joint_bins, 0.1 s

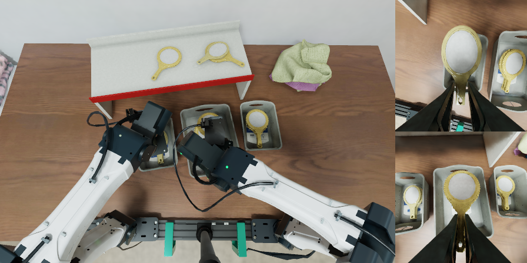R joints 56 86 64 -45 29 46, 255 -16 156, 58 0 -81, 6 -100 4, 14. L joints -27 74 61 -62 -13 -40, 248 171 160, 31 10 -94, 26 -96 -1, 27. Camera 65 34 792, 34 -1 -94, 1 -100 1

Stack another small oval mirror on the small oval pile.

128 129 121 136 127 127 0 129 131 116 142 130 132 0
